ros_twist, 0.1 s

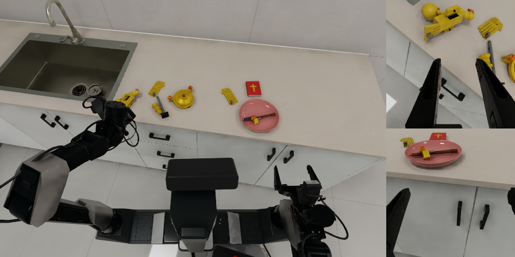R 126 -340 78, 100 -2 -3, -2 -100 0, 105. L 344 268 137, 84 15 -53, 37 -86 35, 40. Camera -115 -7 798, 50 1 -87, -2 -100 -2

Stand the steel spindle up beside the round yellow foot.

right_twist: {linear: {x: 0.000, y: 0.000, z: 0.000}, angular: {x: 0.00, y: 0.00, z: 0.00}}
right_gripper: {position: 0.105}
left_twist: {linear: {x: 0.051, y: -0.046, z: -0.040}, angular: {x: 0.03, y: 0.03, z: 0.19}}
left_gripper: {position: 0.040}
